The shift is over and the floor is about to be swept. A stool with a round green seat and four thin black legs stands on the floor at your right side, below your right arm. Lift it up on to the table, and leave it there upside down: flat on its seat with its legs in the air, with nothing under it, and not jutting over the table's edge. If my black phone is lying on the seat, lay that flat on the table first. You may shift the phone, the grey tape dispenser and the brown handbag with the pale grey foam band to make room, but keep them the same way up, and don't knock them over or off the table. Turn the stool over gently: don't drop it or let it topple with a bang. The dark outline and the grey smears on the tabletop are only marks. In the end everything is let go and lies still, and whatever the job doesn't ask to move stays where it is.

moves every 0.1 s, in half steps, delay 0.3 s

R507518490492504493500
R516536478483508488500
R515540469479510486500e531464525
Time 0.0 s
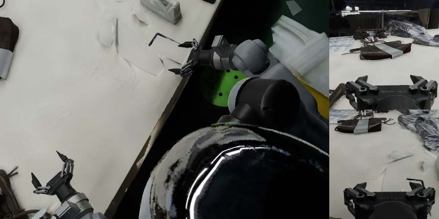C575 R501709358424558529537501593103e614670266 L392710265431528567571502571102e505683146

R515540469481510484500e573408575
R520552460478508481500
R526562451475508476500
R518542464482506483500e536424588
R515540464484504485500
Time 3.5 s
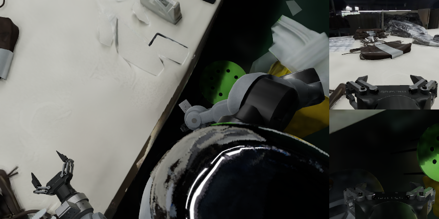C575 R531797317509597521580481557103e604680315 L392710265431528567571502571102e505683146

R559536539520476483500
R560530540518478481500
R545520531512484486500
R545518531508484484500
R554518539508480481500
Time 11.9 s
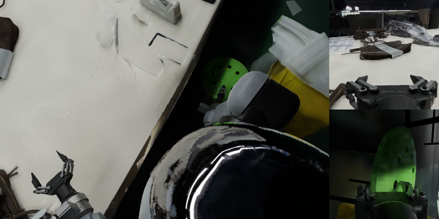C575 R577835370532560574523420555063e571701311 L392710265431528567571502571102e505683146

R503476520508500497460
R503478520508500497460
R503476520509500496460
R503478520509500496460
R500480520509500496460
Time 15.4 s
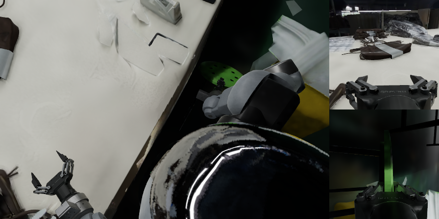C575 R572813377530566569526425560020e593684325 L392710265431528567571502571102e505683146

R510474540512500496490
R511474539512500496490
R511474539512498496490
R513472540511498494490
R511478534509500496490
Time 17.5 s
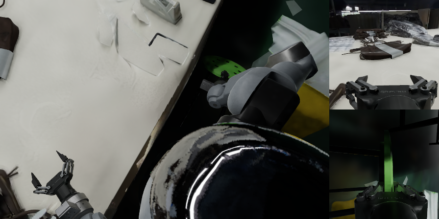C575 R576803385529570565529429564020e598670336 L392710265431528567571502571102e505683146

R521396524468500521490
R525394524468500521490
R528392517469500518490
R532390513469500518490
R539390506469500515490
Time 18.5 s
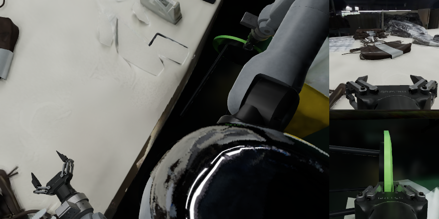C575 R587755394500598520547482587020e586593361 L392710265431528567571502571102e505683146

R508384514476506508490
R494384519478510507490
R467390527483518510490
R451394529486526511490
R430408520488532514490
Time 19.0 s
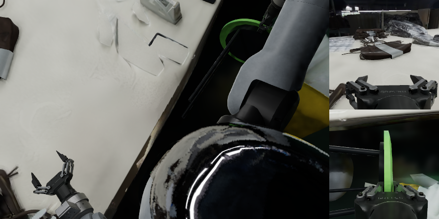C575 R591724395493600494548509587020e574574357 L392710265431528567571502571102e505683146

R417420512490534517490
R417442499490528517490e503476478
R422458488489522518490e507482482
R420468480489520518490
R440476483491512514490
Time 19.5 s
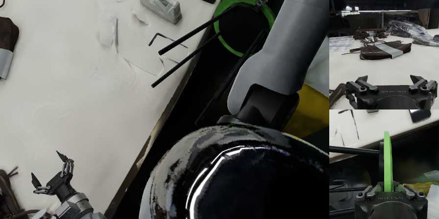C575 R578701401482598488567521571020e569565352 L392710265431528567571502571102e505683146

R438480481491510514490
R429482478488514517490
R409480475487516522490
R431482481492510519490
R434486482490508517490e478498507
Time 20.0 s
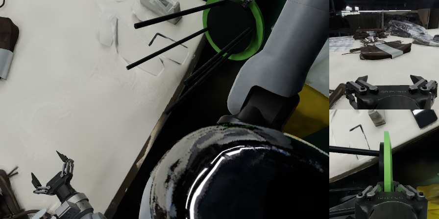C575 R565696398473595485574531560020e569562349 L392710265431528567571502571102e505683146

R424488479487512520490e472502513
R405488473485512524490
R432488476489508518490
R436492481489506518490
R423494480487510522490e480512517
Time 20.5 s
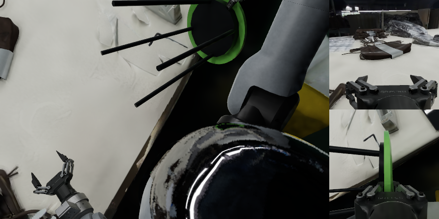C575 R549694395461590482575543551020e565561350 L392710265431528567571502571102e505683146

R403494480486512528490e476514521
R431490481490506520490
R438494481489506518490
R421498481487510522490
R403498480487510527490e484522522
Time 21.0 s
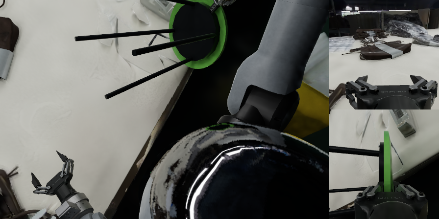C575 R534695392450584478572554543020e562563353 L392710265431528567571502571102e505683146

R430494483490506520490e473514517
R437498482489506518490
R425502486488510521490
R404502484487512527490
R429496485490508520490e490520517
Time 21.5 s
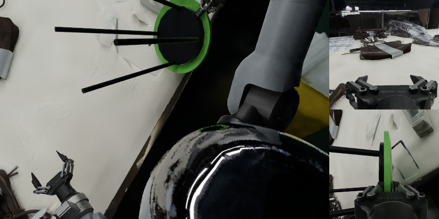C575 R521698389442577475569563536020e559567356 L392710265431528567571502571102e505683146

R436500488492508519490e489524518
R427508489490510520490
R410510487488510524490
R434500489490508520490
R441504494493508520490
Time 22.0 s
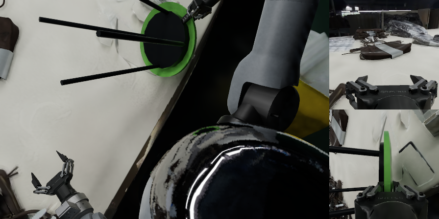C575 R508703387434571475565571528020e558573361 L392710265431528567571502571102e505683146

R430516500494510522490
R419520495491512524490
R443500500493508520490e540546513
R452508503494508519490e551558512
R449524508494510522490
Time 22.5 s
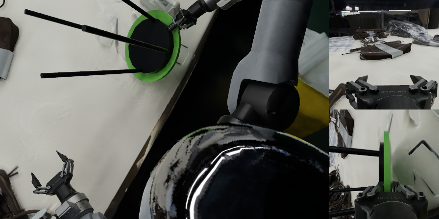C575 R494712384426563475559578521020e560583366 L392710265431528567571502571102e505683146

R452512509493510520490
R476516508494506515506
R489526508495504514500e530562507
R507524510497506510520e538552501
R524518512498506504520
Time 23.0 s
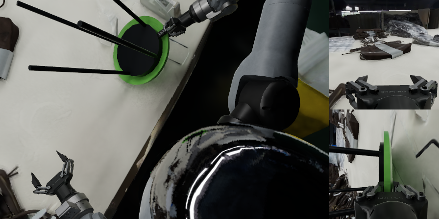C575 R485719383420555476553583516020e566596370 L392710265431528567571502571102e505683146

R522512513498504507535
R516510515498504507524
R518516514499504506536
R515516514498504507525e513528500
R511518512498506507534e510532500
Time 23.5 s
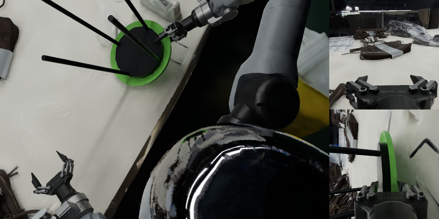C575 R488727384418552475550585515052e570607371 L392710265431528567571502571102e505683146

R507518512499506506522
R504518509499504506513
R503516510498504507500
R502504509498504507500
R502502509499504506500e509518498
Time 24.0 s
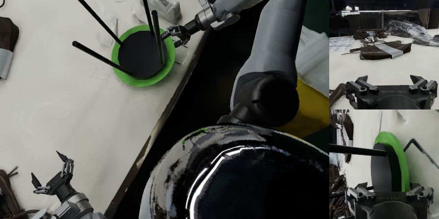C575 R491735385418552476550585515100e569613372 L392710265431528567571502571102e505683146

R498502511499504506500e509518498
R498502511498504507500
R500498510498504507500
R499498508499504506500
R497496510499504506500
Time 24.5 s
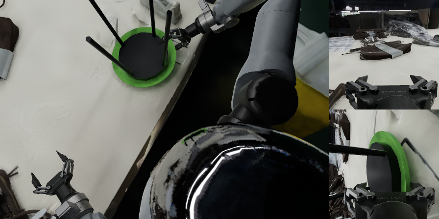C575 R492740385418552476550585514102e567618373 L392710265431528567571502571102e505683146

R497498510499504506500
R497496510499504508500
R499494508499504506500
R500496507
R502496506
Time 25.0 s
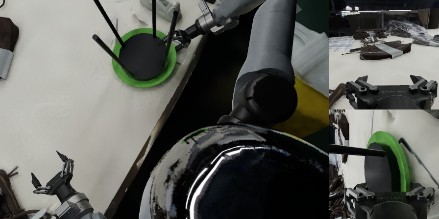C575 R492743385418551476550586514102e565620374 L392710265431528567571502571102e505683146

R502494506
R504494505
R504496505
R504496505
R504494505
R504494505
R513492508
R520490510
R527490513
R531490515
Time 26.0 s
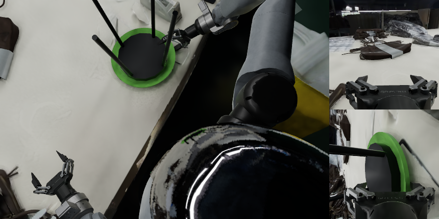C575 R492743386417551476549586514102e565621374 L392710265431528567571502571102e505683146

R529490516
R529488516499504506500
R529488516499504506500
R532492513
R541490515
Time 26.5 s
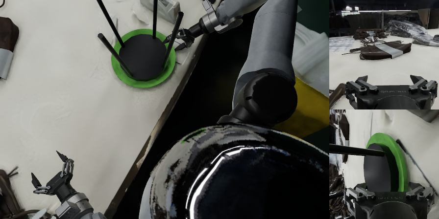C575 R497742387418551476549586514102e567621373 L392710265431528567571502571102e505683146

R550486517
R556464521
R554442522
R542426519498506504500
R532422513498506504500
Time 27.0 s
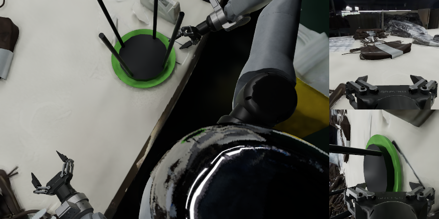C575 R505741389418551475549586515102e571620372 L392710265431528567571502571102e505683146

R522428509498504507500e531456482
R514438505499504508500e495458496
R510468500
R503486498496502505500
R501492494496504505500
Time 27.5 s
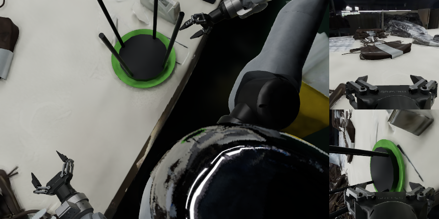C575 R514726393418552477549586515102e583610367 L392710265431528567571502571102e505683146

R500494497496504505500
R502494496
R500494497498504504500
hold
hold
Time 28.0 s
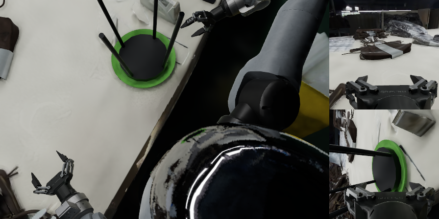C575 R515723393417551476549586515102e582607367 L392710265431528567571502571102e505683146

hold
hold
hold
hold
hold
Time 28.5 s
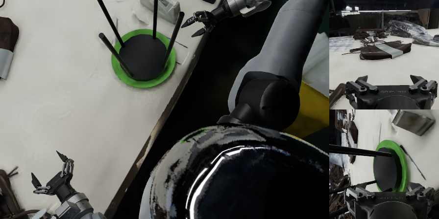C575 R515723393416550477548587514102e583607367 L392710265431528567571502571102e505683146

hold
hold
hold
hold
hold
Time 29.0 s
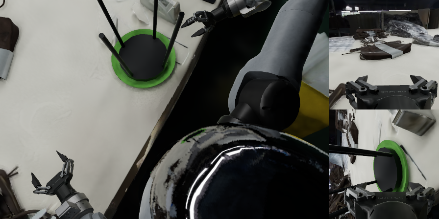C575 R515723393416550477548587514102e583607367 L392710265431528567571502571102e505683146

hold
hold
hold
hold
hold
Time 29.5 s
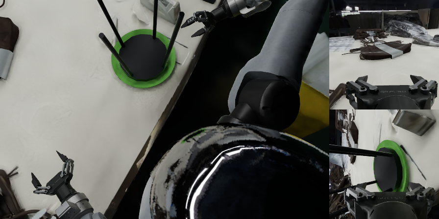C575 R515723393416550478548587514102e583607367 L392710265431528567571502571102e505683146

done
